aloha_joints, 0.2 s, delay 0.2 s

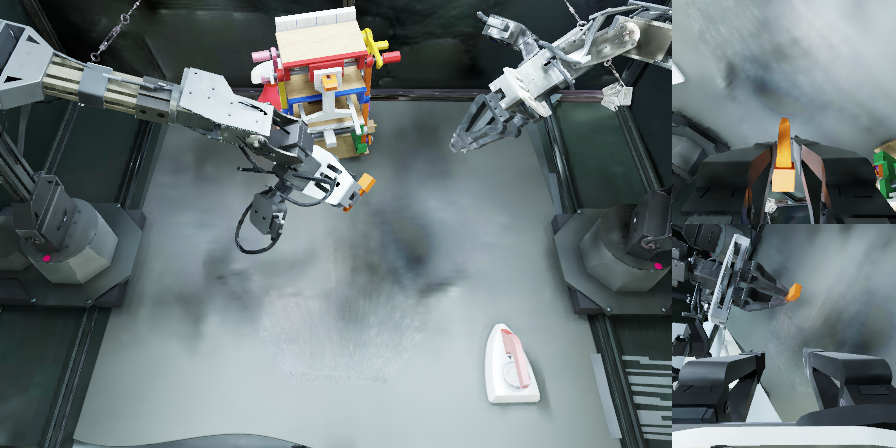R joints -24 -36 35 30 52 24, 34 -155 290, -13 72 -68, 49 -55 -68, 30. L joints 1 5 15 10 40 128, 31 -6 171, 11 -49 -86, 71 65 -27, 11. Camera -428 0 810, 54 2 -84, 2 -100 -1
[0.015, 0.082, 0.268, 0.174, 0.706, 2.233, 0.18, -0.420, -0.635, 0.618, 0.530, 0.914, 0.418, 0.50]

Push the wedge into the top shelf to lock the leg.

[-0.024, 0.089, 0.156, 0.199, 0.685, 2.244, 0.00, -0.392, -0.522, 0.676, 0.665, 0.685, 0.678, 0.49]
